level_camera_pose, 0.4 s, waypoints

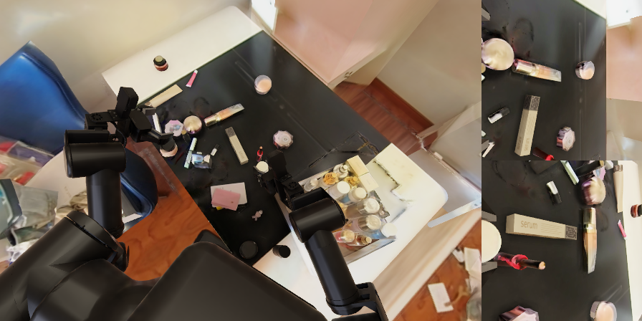R 77 770 263, -37 65 66, 88 1 48, 43. L -241 648 376, 65 60 47, 59 -1 -80, 107. Camera 862, 0 94 35, 100 0 0
R519692316463565566588501548043 L440662344565560547559499420107

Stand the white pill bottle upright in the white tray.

R521664315456565562582500558000 L455667345565572525524512404092
